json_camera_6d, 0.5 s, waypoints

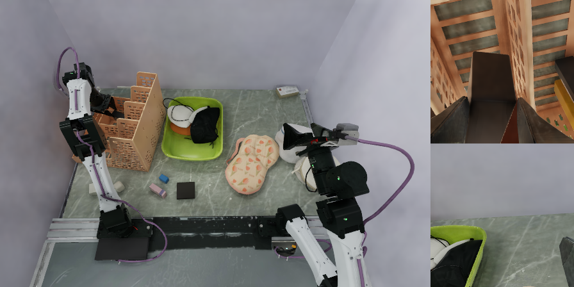R 244 -49 658, -15 -93 33, 95 -4 30, 90. L -465 -141 1045, -6 32 95, 23 -92 32, 33. Camera 957, 4 -52 -85
{"right": {"position": [0.244, -0.049, 0.658], "rotation": [0.270, -0.354, -0.895, 0.952, -0.043, 0.304], "gripper": 0.090}, "left": {"position": [-0.465, -0.141, 1.045], "rotation": [-0.970, -0.241, 0.015, 0.233, -0.918, 0.322], "gripper": 0.033}}

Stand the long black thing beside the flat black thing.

{"right": {"position": [0.244, -0.049, 0.658], "rotation": [0.270, -0.353, -0.896, 0.952, -0.042, 0.304], "gripper": 0.090}, "left": {"position": [-0.469, -0.165, 0.998], "rotation": [-0.966, -0.260, 0.002, 0.254, -0.942, 0.220], "gripper": 0.000}}
